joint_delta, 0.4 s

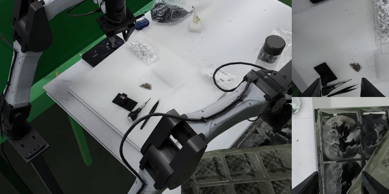R joints -8 118 110 -52 1 -8, 508 -303 162, 48 -8 -87, -2 -100 8, 50. L joints -6 119 118 -90 0 -81, 387 192 163, -2 -1 -100, 97 -25 -1, 44. Camera -75 -420 960, 39 41 -82, 72 -69 0

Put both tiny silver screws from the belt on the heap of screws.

R500500500500500500501 L503494497499499505501
